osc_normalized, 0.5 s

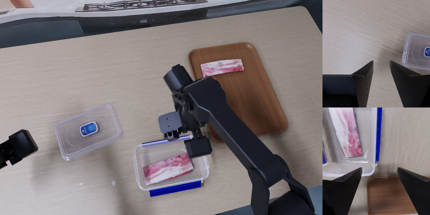R 376 -133 110, 7 -3 -100, 100 -2 7, 69. L 397 359 141, 29 10 -95, 34 -94 1, 30. Camera 153 8 779, 42 -11 -90, -24 -97 1

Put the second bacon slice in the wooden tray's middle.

[-0.418, 0.383, -0.071, -0.010, 0.126, 0.009, -0.62, 0.000, 0.000, 0.000, 0.000, 0.000, 0.000, 0.30]
